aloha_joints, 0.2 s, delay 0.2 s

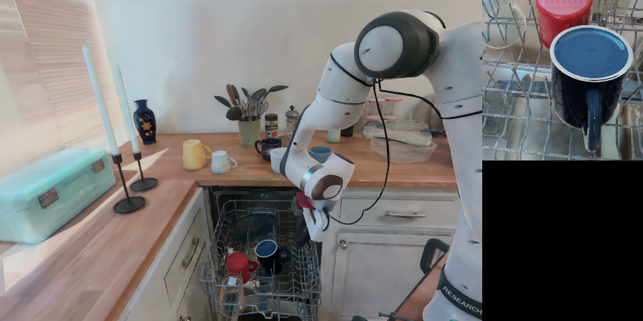R joints 16 23 -11 -142 101 163 -97, 444 17 -151, 27 27 -92, 77 -63 4, 37. Camera -39 591 473, 75 -54 -39, -61 -79 -6
[0.271, 0.400, -0.185, -2.484, 1.756, 2.842, -1.696, 0.45]

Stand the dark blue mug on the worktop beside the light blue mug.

[0.279, 0.392, -0.175, -2.476, 1.824, 2.823, -1.737, 0.45]
